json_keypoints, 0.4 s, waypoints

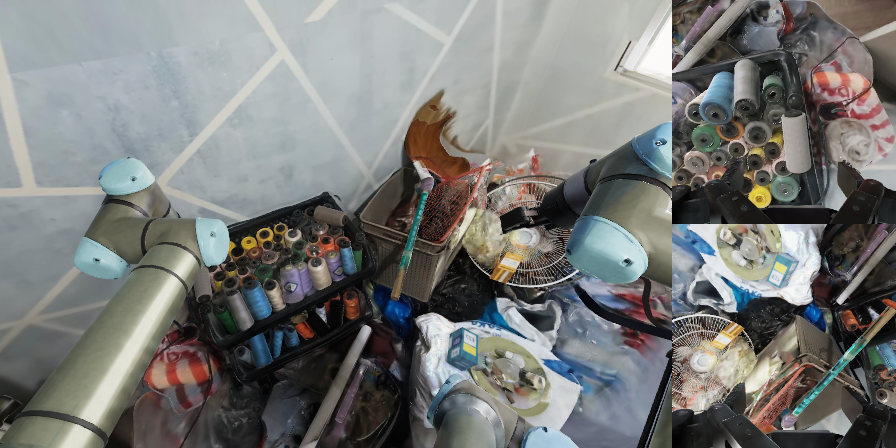R 370 -364 402, 45 1 -89, 0 100 1, 88. L 475 380 268, 17 3 -99, -19 98 0, 87. Camera -50 47 905, 69 -4 -72, -10 -99 -3
{"right": {"points": [316.2, -365.8, 509.5, 370.5, -418.1, 401.7, 370.4, -310.5, 403.2]}, "left": {"points": [454.9, 376.9, 386.7, 464.7, 432.9, 268.3, 485.0, 327.7, 268.6]}}

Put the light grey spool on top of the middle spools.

{"left": {"points": [504.7, 405.1, 294.1, 487.8, 456.7, 174.4, 521.5, 354.9, 173.8]}}
